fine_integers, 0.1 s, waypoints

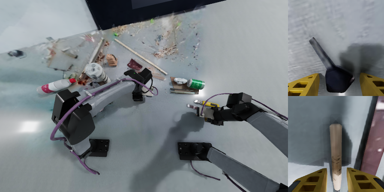R 189 -408 22, -1 1 -100, 98 -22 -2, 21. L 327 38 13, -1 0 -100, -100 -4 1, 49. Camera 160 -15 571, 28 3 -96, 3 -100 -2
18866,-40813,2196,-24389,-19552,101,2126,32714,3819,1321,22656,-21673,-56,4890

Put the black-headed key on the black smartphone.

18913,-40733,2221,-24378,-19609,120,2073,32692,3807,1337,22671,-21667,-72,3932
